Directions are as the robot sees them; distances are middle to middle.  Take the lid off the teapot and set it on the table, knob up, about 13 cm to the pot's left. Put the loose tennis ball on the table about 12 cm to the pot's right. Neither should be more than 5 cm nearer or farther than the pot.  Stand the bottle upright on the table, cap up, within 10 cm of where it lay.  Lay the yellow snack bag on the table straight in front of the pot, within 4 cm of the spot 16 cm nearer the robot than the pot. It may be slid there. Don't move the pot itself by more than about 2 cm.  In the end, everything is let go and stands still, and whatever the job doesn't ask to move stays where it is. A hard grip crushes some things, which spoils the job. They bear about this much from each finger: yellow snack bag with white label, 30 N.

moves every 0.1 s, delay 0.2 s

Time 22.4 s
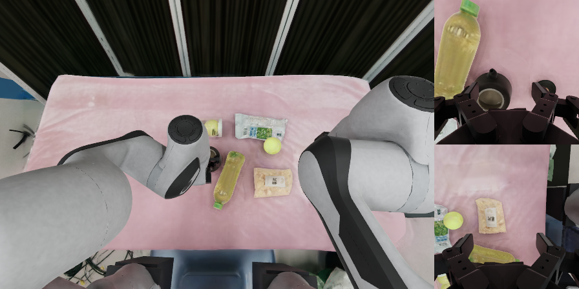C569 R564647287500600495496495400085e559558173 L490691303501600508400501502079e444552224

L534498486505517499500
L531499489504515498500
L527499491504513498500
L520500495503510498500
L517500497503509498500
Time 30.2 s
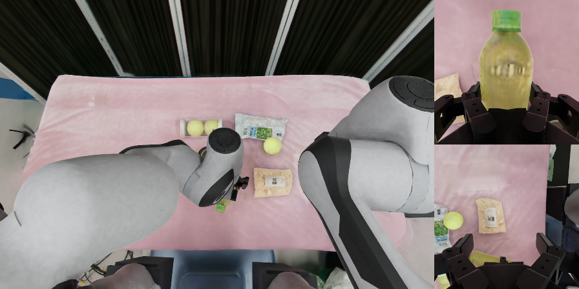C569 R564647287500600495496495400085e559558173 L510697290505599489403508521060e451555235

L488458486476493496490
L486462487476493496490
L486463488476492495490
L485465489476492495490
L485467490475492494490
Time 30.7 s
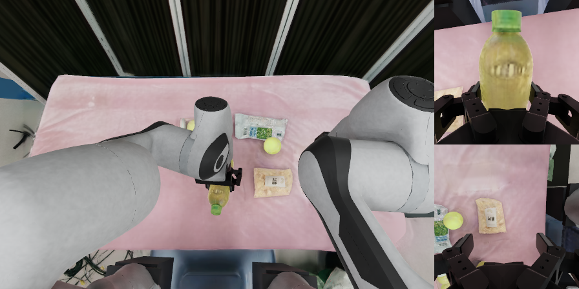C569 R564647287500600495496495400085e559558173 L503686285508592461401511506060e448554232

L484470491475492494490
L483473492474492493490
L482476494474491493490
L481477495473491493490
L479478496473491492490
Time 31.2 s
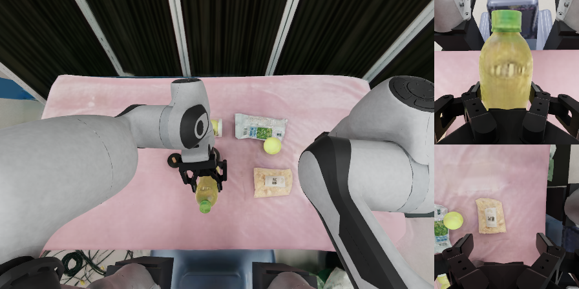C569 R564647287500600495496495400085e559558173 L492679282516575435401511488060e444556239

L478479498473490492490
L476480500473490492490
L474480501473490492490
L472481502473490492490
L472482504474490492490
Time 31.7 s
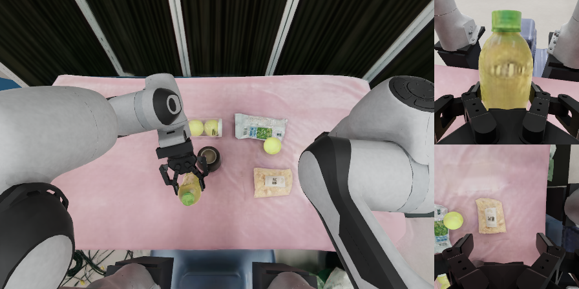C569 R564647287500600495496495400085e559558173 L480676281526554420404507474060e440560249

L482483504480492493490
L484484505483494493490
L488483504485495494490
L489481503486496494490
L489481503487496495490
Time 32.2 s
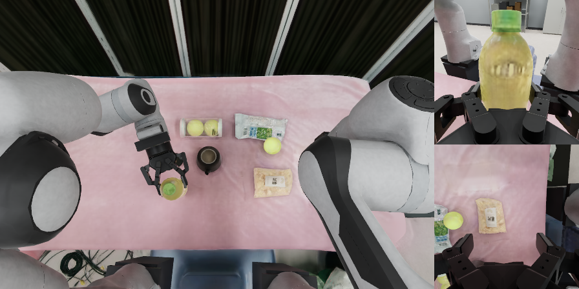C569 R564647287500600495496495400085e559558173 L470677281537533413408502462060e435566260

L493481503490497495490
L494482502491498495490
L495482502492498495490
L494481501492499495490
L493481501492498495490
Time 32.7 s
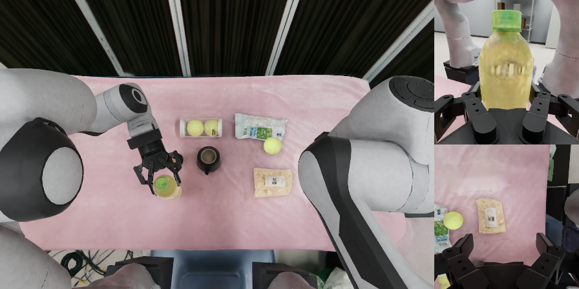C569 R564647287500600495496495400085e559558173 L465677282541524412409499458060e432570265

L493481502492498495490
L494481502493498495490
L497481501495499495490
L499481501496500495490
L501481500497500495490
